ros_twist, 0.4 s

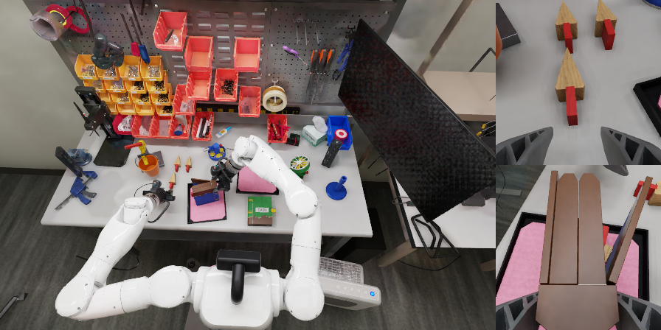R 454 152 123, -20 55 -81, 94 35 1, 44. L 447 391 61, 70 -8 -71, -13 -99 -1, 34. Camera -113 -34 1198, 54 3 -84, 7 -100 1

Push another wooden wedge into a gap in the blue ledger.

right_twist: {linear: {x: 0.000, y: 0.000, z: 0.000}, angular: {x: 0.00, y: 0.00, z: 0.00}}
right_gripper: {position: 0.000}
left_twist: {linear: {x: -0.001, y: 0.016, z: -0.002}, angular: {x: -0.03, y: 0.00, z: 0.21}}
left_gripper: {position: 0.035}
